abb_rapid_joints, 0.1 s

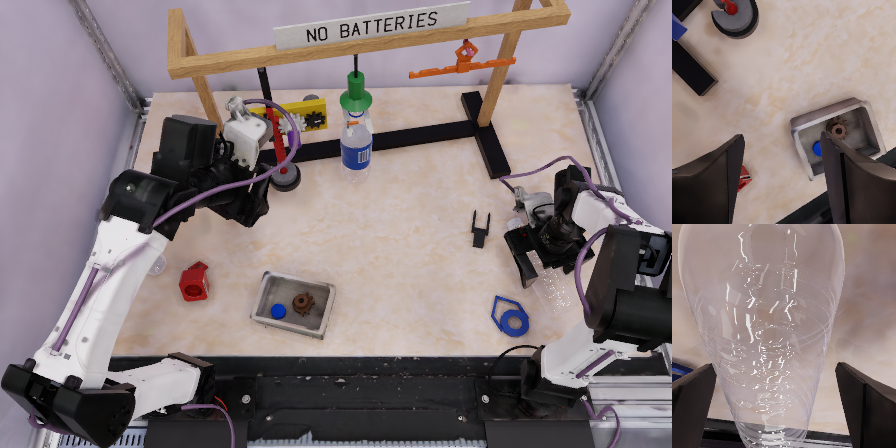R joints -13 93 54 -47 -2 -31, 241 -370 30, 6 2 -100, 32 -95 0, 87. L joints -19 69 81 -58 10 11, 276 186 279, 58 -39 -71, -56 -83 0, 55. Camera -157 16 960, 49 4 -87, 1 -100 -4
T_ROB_R: MoveAbsJ [-12.5,93.4,54.1,-46.9,-1.8,-30.7], vmax, fine, tool0;
T_ROB_R: g_MoveTo 87.3;
T_ROB_L: MoveAbsJ [-19.4,69.0,80.9,-58.0,9.9,10.7], vmax, fine, tool0;
T_ROB_L: g_MoveTo 55.1;

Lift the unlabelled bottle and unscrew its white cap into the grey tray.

T_ROB_R: g_MoveTo 47.2;
T_ROB_L: g_MoveTo 54.6;
